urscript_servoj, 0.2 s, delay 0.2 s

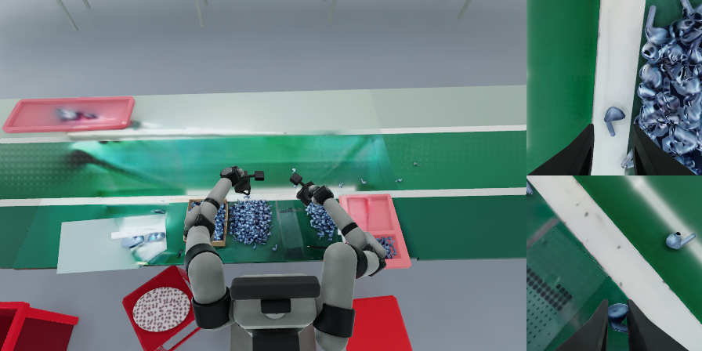R joints -17 35 -27 -102 5 54 -38, 513 -147 57, 32 38 -87, 75 -66 -1, 14. L joints -41 12 -39 -56 -25 22 -74, 553 95 56, -7 -27 -96, -99 -7 10, 27. Camera -118 13 1260, 53 0 -85, -3 -100 -2
servoj([-0.2923, 0.6077, -0.4694, -1.7862, 0.0851, 0.9409, -0.6566]) # right
rq_move(217) # right
servoj([-0.7204, 0.2177, -0.6738, -0.9743, -0.4332, 0.3852, -1.2832]) # left
rq_move(180) # left

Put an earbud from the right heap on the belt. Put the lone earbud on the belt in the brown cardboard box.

rq_move(232) # right
servoj([-0.6973, 0.1695, -0.6323, -0.8852, -0.4905, 0.3341, -1.2649]) # left
rq_move(178) # left
